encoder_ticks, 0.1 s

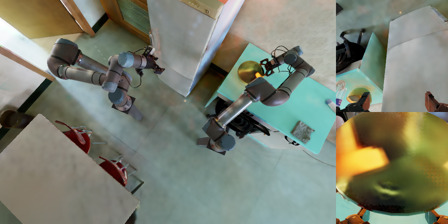R joints 66 -29 38 -69 -76 23, 735 -567 52, -34 41 -85, 77 64 0, 87. L joints 8 -136 127 -113 -63 -36, 293 195 391, 52 -42 -74, 61 79 -2, 88. Camera -171 -55 1366, 18 8 -98, 39 -92 0
2797,1721,2476,1266,1182,2305,87,2135,496,3495,759,1335,1634,88

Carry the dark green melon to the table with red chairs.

2803,1729,2478,1305,1195,2290,88,2117,518,3504,714,1335,1656,88
